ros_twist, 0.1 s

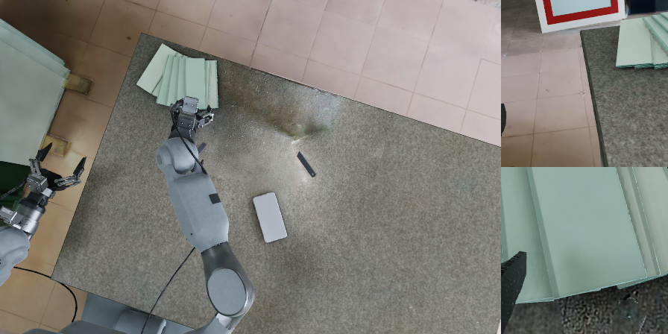R 786 -70 66, 62 12 -77, 7 -99 -10, 85. L 542 220 164, 95 -12 -29, -13 -99 -1, 100. Camera 537 -326 1226, 9 3 -100, 26 -96 -1

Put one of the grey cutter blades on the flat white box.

right_twist: {linear: {x: -0.126, y: -0.047, z: -0.005}, angular: {x: -0.07, y: 0.20, z: -0.40}}
right_gripper: {position: 0.085}
left_twist: {linear: {x: 0.000, y: 0.000, z: 0.000}, angular: {x: 0.00, y: 0.00, z: 0.00}}
left_gripper: {position: 0.100}
